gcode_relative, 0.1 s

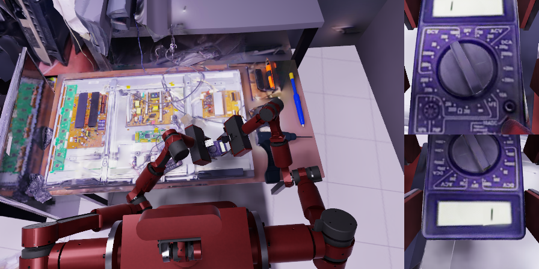R 416 -151 135, -9 54 -84, 98 17 0, 72. L 406 -98 134, 9 -53 -84, -98 -18 0, 92. Camera -4 -47 1244, 40 -1 -92, -7 -100 -1

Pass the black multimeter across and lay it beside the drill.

T1 G91 G1 X0.0 Y0.0 Z0.0 A0.0 B0.0 C0.0 S32.0
T2 G91 G1 X-0.7 Y5.0 Z7.9
